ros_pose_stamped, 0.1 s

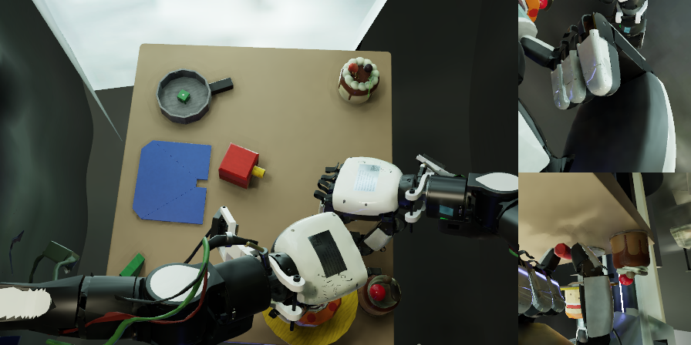R 349 -130 21, -75 43 -50, -49 -87 0, 14, tips 44 93 64, 45 53 70, 22 75 5, 35 74 -9, 46 75 -28. L 254 -74 149, -54 -34 -77, 52 -85 2, 0, tips 40 -86 67, 38 -59 69, 22 -73 14, 36 -74 -2, 50 -73 -16. Camera 174 10 870, 31 -1 -95, 5 -100 3
right_pose: {position: {x: 0.3495, y: -0.1296, z: 0.0209}, orientation: {x: -0.838, y: 0.219, z: 0.482, w: 0.128}}
right_gripper: {position: 0.0141}
right_thumb: {thumb_x: 0.0438, thumb_y: 0.0929, thumb_z: 0.0639}
right_index: {index_x: 0.0452, index_y: 0.0526, index_z: 0.0697}
right_middle: {middle_x: 0.0218, middle_y: 0.0746, middle_z: 0.0051}
right_ring: {ring_x: 0.0350, ring_y: 0.0745, ring_z: -0.0088}
right_little: {little_x: 0.0462, little_y: 0.0746, little_z: -0.0281}
left_pose: {position: {x: 0.2535, y: -0.0741, z: 0.1493}, orientation: {x: 0.906, y: 0.254, z: -0.324, w: 0.100}}
left_gripper: {position: 0.0000}
left_thumb: {thumb_x: 0.0399, thumb_y: -0.0863, thumb_z: 0.0672}
left_index: {index_x: 0.0377, index_y: -0.0594, index_z: 0.0687}
left_middle: {middle_x: 0.0219, middle_y: -0.0732, middle_z: 0.0138}
left_ring: {ring_x: 0.0355, ring_y: -0.0740, ring_z: -0.0018}
left_little: {little_x: 0.0504, little_y: -0.0731, little_z: -0.0161}

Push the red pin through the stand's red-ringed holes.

right_gripper: {position: 0.0000}
left_pose: {position: {x: 0.2526, y: -0.0735, z: 0.1402}, orientation: {x: 0.905, y: 0.257, z: -0.326, w: 0.095}}
left_thumb: {thumb_x: 0.0399, thumb_y: -0.0864, thumb_z: 0.0672}
left_index: {index_x: 0.0377, index_y: -0.0595, index_z: 0.0686}
